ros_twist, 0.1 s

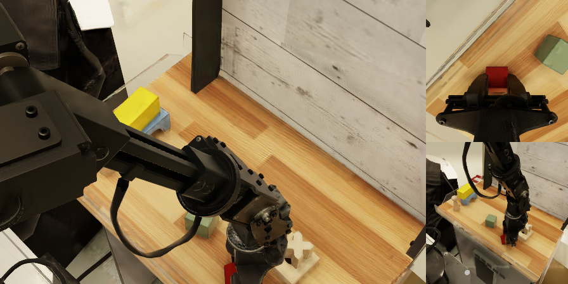R 222 -50 17, 0 0 -100, 69 73 0, 28. Camera 36 -185 591, 41 39 -83, 69 -72 0

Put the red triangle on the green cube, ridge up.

twist: {linear: {x: 0.022, y: 0.006, z: 0.034}, angular: {x: -0.03, y: -0.07, z: 0.09}}
gripper: {position: 0.000}
